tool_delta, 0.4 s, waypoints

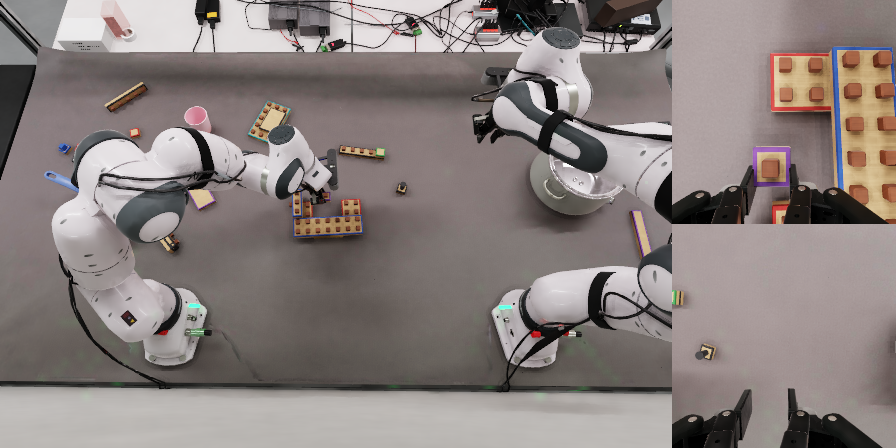R 400 923 582, -5 100 0, 100 5 -1, 34. L -59 1163 518, 24 97 -5, 5 -6 -100, 31. Camera 1214, -1 94 34, 100 1 0

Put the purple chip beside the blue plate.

R505510507495499501499 L497489514505500500469
